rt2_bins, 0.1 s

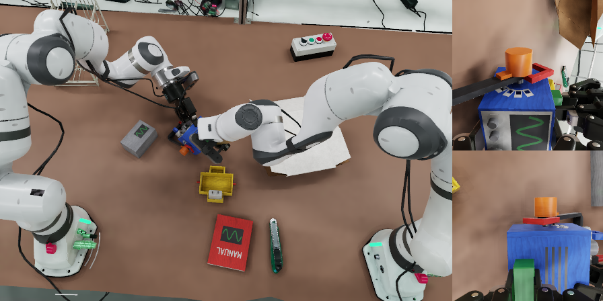R 332 103 77, 25 38 -89, 48 75 46, 21. L 385 154 63, -71 -56 -42, -23 -38 90, 65. Camera -200 1 1110, 43 3 -90, 8 -100 1

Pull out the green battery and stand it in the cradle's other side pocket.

0 127 126 131 128 128 128 255 128 129 128 128 128 128 182
